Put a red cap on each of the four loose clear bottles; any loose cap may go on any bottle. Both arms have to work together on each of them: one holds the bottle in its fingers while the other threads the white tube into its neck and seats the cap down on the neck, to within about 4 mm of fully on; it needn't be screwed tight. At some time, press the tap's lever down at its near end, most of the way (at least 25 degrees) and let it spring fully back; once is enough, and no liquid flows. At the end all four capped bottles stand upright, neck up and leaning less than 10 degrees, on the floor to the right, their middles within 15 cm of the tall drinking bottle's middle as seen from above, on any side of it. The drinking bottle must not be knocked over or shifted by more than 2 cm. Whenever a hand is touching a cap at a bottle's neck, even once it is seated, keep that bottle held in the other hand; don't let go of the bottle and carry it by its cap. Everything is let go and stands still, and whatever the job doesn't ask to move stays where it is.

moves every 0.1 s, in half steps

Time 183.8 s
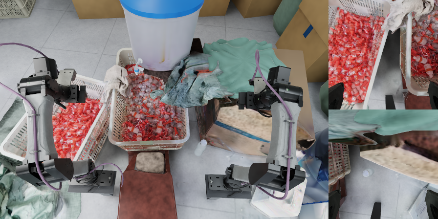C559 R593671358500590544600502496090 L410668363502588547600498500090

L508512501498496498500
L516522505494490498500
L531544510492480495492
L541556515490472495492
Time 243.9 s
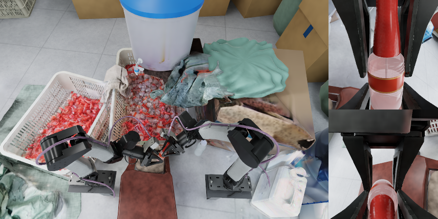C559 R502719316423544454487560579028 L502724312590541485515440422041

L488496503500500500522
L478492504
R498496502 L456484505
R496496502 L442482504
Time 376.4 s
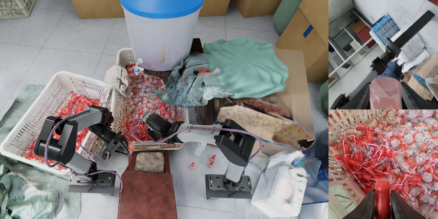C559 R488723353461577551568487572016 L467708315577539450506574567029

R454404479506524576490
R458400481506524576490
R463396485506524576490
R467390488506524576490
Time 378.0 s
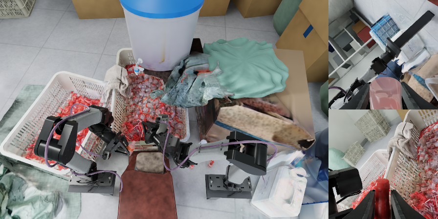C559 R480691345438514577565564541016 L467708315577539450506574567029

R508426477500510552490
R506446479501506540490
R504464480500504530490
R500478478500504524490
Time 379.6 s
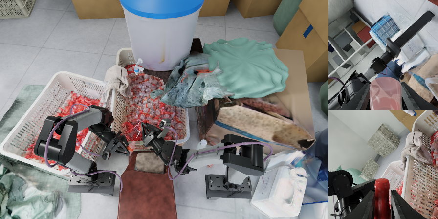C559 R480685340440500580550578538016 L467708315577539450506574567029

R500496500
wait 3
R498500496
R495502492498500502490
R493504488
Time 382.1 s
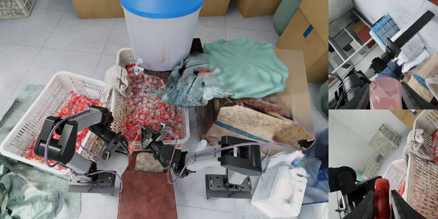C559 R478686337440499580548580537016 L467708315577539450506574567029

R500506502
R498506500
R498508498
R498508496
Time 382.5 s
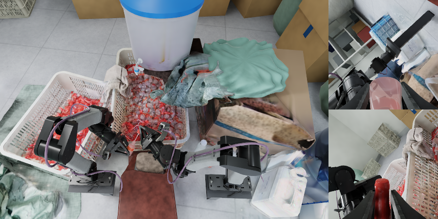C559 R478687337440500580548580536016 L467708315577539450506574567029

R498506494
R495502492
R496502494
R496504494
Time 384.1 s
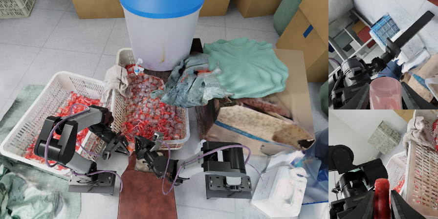C559 R472694329440500580548580536016 L467708315577539450506574567029

R493512488
R495508490
R498506494
R498506496
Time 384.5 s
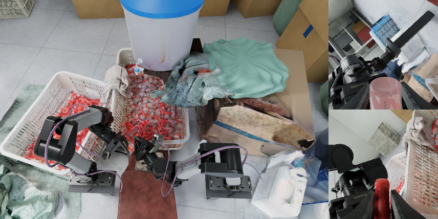C559 R472695329441499581547581535016 L467708315577539450506574567029

R498506494
R498506494
R498506494
R498506496
R498506496
R498506496
R498506496
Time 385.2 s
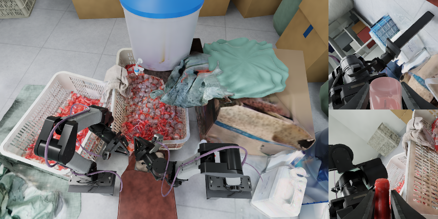C559 R472695328442499581548581535016 L467708315577539450506574567029

R498506496
R500504496
R500504498
R500504498
R500504498
R500504498
R500504498
R500504498
R500504498
R500504498
R500504498
R500504498
R500504498
R500504498
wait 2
R502500502500500498527
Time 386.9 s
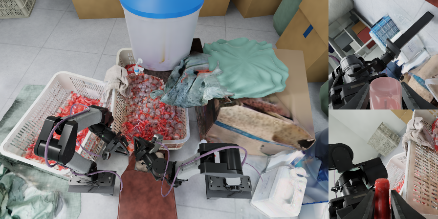C559 R472695328441499581548580536017 L467708315577539450506574567029

R504494504500500500527
R504494506498494498522
R507484515496494502500
R510474519490486501500 L496504498
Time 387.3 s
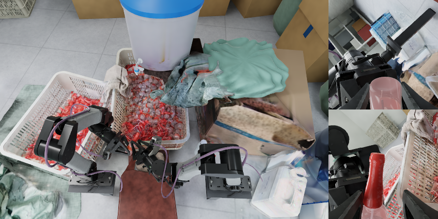C559 R471700325436505576552576539041 L467707315578538451506574567029

R510462519482478501500 L496504498
R510458523478470500500 L496504498
R506466520476464496500 L498504498
R503482514475458492500 L498504498
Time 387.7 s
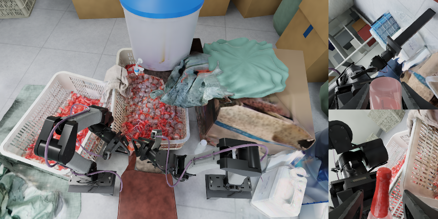C559 R472696327424516564550577540041 L467707315578538451506574567029

R501490508477456490500 L498504498
R500490504477454490500 L498504500
R500484502479452492500
R500474502481450493500
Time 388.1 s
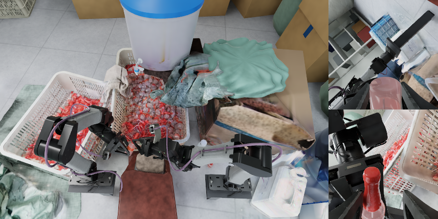C559 R472700326414531540547577542041 L467708315577539450506574567029

R498466504483450493500
R496466504487450493500
R498464502489448493500
R500464502491448493500
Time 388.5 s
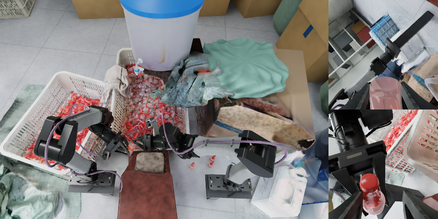C559 R473700326410541514543578545041 L467708315577539450506574567029

R500464502493446492500
R498466502496446494500
R498472502498444494500
R502478502499444492500
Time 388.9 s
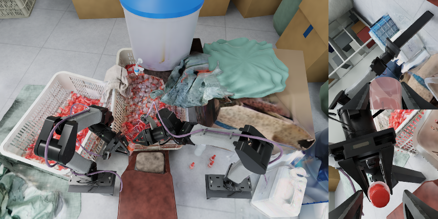C559 R473698325413548487536579551041 L467708315577539450506574567029

R504476504501446492500
R506476506504446494500
R508478505504446494500
R513484507505448492500
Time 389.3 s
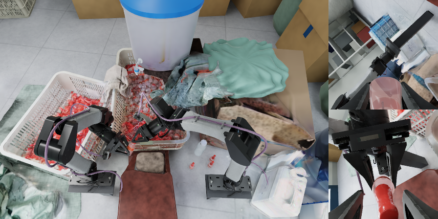C559 R471697325424553463525577558041 L467708315577539450506574567029

R516486505505450492500
R520488504505452492500
R524488504507454491500
R525490506507456489500
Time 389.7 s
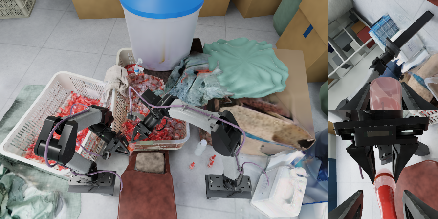C559 R471696325438558447514575565041 L467708315577539450506574567029

R529490506507456487500
R529490506507462489500
R532494504507466489500
R532496504508476493500
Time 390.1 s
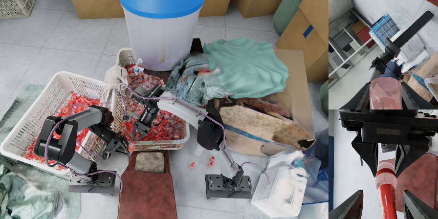C559 R471696325452562437503572569041 L467708315577539450506574567029

R527496510508486497500
R523496512506494500500
R515496519506498500500
R510496521508500501500
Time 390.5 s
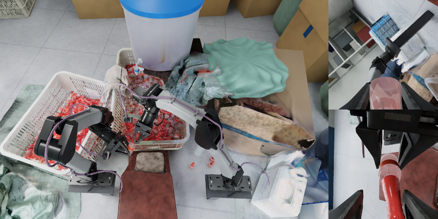C559 R474696323457562435500572569041 L467708315577539450506574567029

R506496524508502501500
R504496520506502502500
R503498516
R501498512
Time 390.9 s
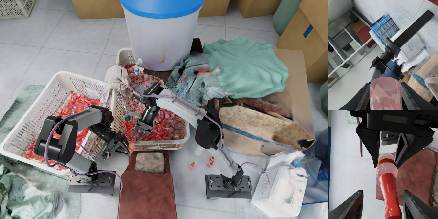C559 R474695325456564437500570571041 L467708315577539450506574567029

R500502506
hold
hold
hold
R496506498498502500485
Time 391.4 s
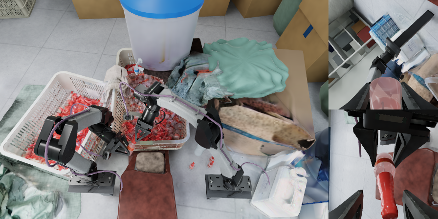C559 R474695326456564437500570571038 L467708315577539450506574567029

R494510496498502502485
R492514495498502502491
R494512494498502500473
R494502496498502502473
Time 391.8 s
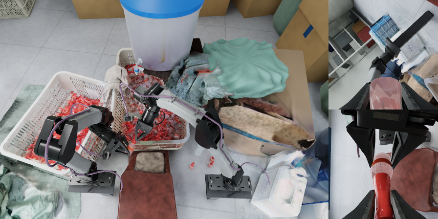C559 R474697326456564437500571571016 L467708315577539450505574567029

R496500498500502502485
R496500498500502502485
R494502496500502502485
R491506493
R489508491
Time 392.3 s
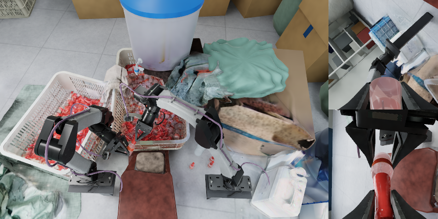C559 R474698325456563436501572569016 L467708315576540450505574567029

R487508489 L502496500
R489506491484528471490 L504494502
R489504493461556441490 L504494502
R491504493443580416490 L504494502
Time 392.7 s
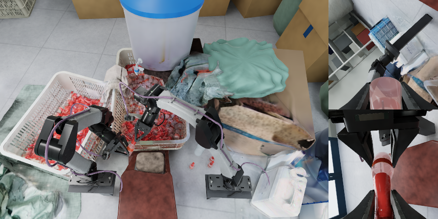C559 R474698325455562435523578558016 L466709315576541449505574567029

R491504493434592405490 L504494502
R492506495430598397490 L504494502
R492508495428602393490 L504494502
R494508496427602391490 L504494502
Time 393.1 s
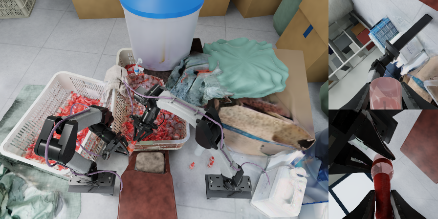C559 R473696324455559433576565507016 L466709315576541449505574567029

R494510496427604389490 L504494502
R496512496427604387490 L504494502
R496514498427604387490 L504494500
R496514498427602387490 L502496500
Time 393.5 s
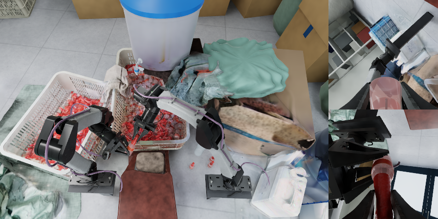C559 R471695324453557433585512449016 L467708315577540450505574567029

R498514498425602385490
R500514498447574414490
R502516498469546442490
R504516496487524467490
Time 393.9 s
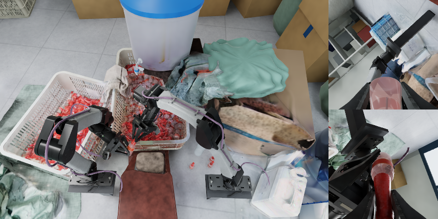C559 R470695325451556434561467427016 L467708315578538450506574567029

R504518496496512478490
R504518496501506484490
R504518496505504488490
R504518496505502490490
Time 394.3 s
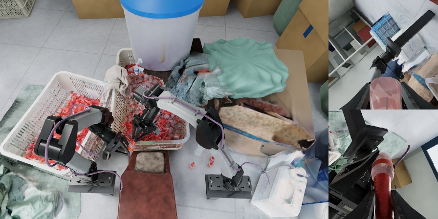C559 R470695325451556434556463426016 L467708315578538450506574567029

R504518496505500492490
R504518496507498491490
R504518496507498491490
R502508498504500496527
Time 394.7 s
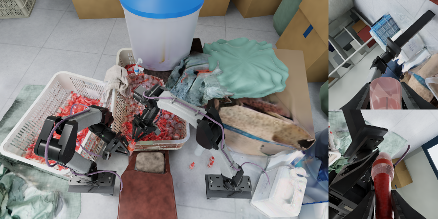C559 R470695325451557434555462426018 L467708315578538450506574567029

R502500500500500500527
R502502500504496500534
R502498496504494504513 L494510496499504508490
R502504494514486503507 L492514497499504508490
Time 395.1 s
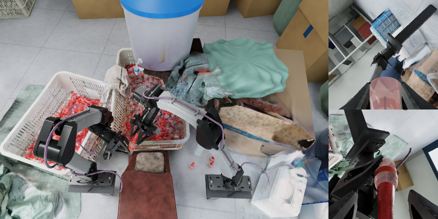C559 R471696326452559436556464425053 L468706315580537452507574567029

R501508492522478504500 L492514497499504508490
R499512488531472506500 L492514495499504508490
R501518484535468505500 L494512496499504508490
R501520482536468503500 L496510496498502506490
